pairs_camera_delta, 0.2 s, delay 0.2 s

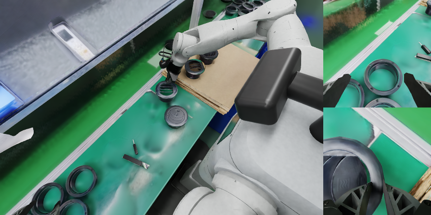R 30 -147 848, -28 47 84, 0 -87 49, 18. L -363 300 464, 0 -36 93, 100 1 0, 82. Camera 755, 0 -48 -87

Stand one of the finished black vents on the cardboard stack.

R: position x=-2 y=-2 z=-6 rotation rx=-0.1 ry=-0.5 rz=+0.2 grip=-18 | L: position x=+0 y=+0 z=+0 grip=+1
